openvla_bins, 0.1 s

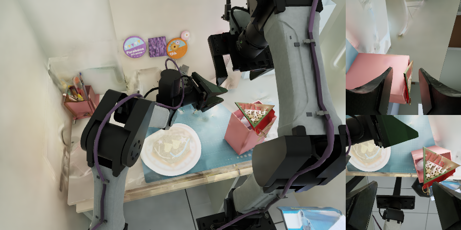R 158 -96 583, -12 19 97, 97 -18 15, 87. L 155 -66 746, 88 -30 37, 13 -60 -79, 41. Camera 702, -1 -62 -79

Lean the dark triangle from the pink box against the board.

128 128 128 128 128 128 255 129 129 127 126 132 127 118
